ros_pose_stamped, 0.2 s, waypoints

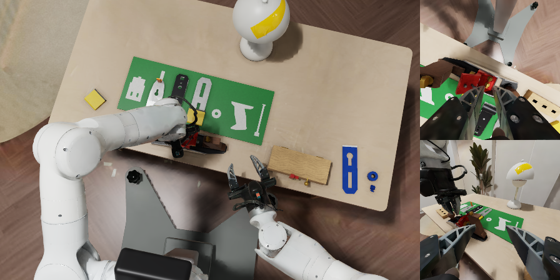R 371 -141 151, 82 48 -31, 50 -86 0, 66. L 419 73 93, 1 0 -100, -39 92 -1, 15. Camera 163 -93 1413, 20 5 -98, 20 -98 -1
right_pose: {position: {x: 0.3712, y: -0.1408, z: 0.1507}, orientation: {x: -0.780, y: -0.211, z: -0.569, w: 0.152}}
right_gripper: {position: 0.0664}
left_pose: {position: {x: 0.4191, y: 0.0727, z: 0.0933}, orientation: {x: -0.201, y: 0.980, z: -0.002, w: 0.006}}
left_gripper: {position: 0.0149}

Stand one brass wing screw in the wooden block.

right_pose: {position: {x: 0.3713, y: -0.1408, z: 0.1506}, orientation: {x: -0.778, y: -0.216, z: -0.570, w: 0.152}}
right_gripper: {position: 0.0677}
left_pose: {position: {x: 0.4201, y: 0.0753, z: 0.0817}, orientation: {x: -0.056, y: 0.998, z: 0.001, w: 0.005}}
